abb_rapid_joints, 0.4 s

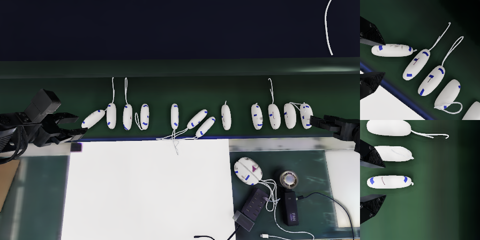R joints 26 -48 -8 -94 -46 41 4, 301 -498 70, 42 0 -91, 0 -100 0, 46. L joints -9 77 -54 -105 42 24 -11, 290 345 84, 24 -29 -93, -76 -65 0, 46. Camera 165 19 752, 20 -3 -98, -2 -100 2
T_ROB_R: MoveAbsJ [26.0,-48.1,-7.7,-94.0,-46.3,40.6,4.1], vmax, fine, tool0;
T_ROB_R: g_MoveTo 45.5;
T_ROB_L: MoveAbsJ [-8.9,76.7,-53.9,-105.2,42.1,24.4,-11.1], vmax, fine, tool0;
T_ROB_L: g_MoveTo 46.2;

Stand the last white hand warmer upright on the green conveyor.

T_ROB_R: g_MoveTo 46.7;
T_ROB_L: MoveAbsJ [-5.1,83.9,-54.0,-111.6,45.5,21.7,-7.1], vmax, fine, tool0;
T_ROB_L: g_MoveTo 46.5;
